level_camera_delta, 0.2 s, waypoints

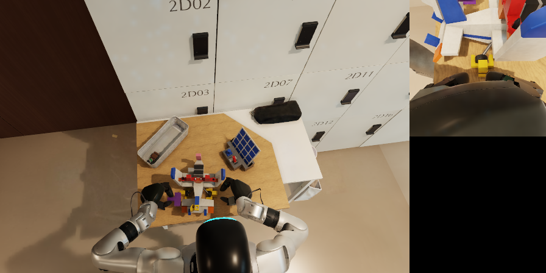R 66 1050 299, -76 65 2, 3 0 100, 22, tips -29 69 130, -28 97 125, -56 43 54. L -140 1035 275, 51 86 -1, 2 -1 100, 13, tips 6 75 128, 2 92 130, 43 42 58. Camera 1115, 0 88 47, 100 0 0

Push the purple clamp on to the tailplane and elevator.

R500500500500500500506t500501500i500500500 L506500502501501501487i500500500
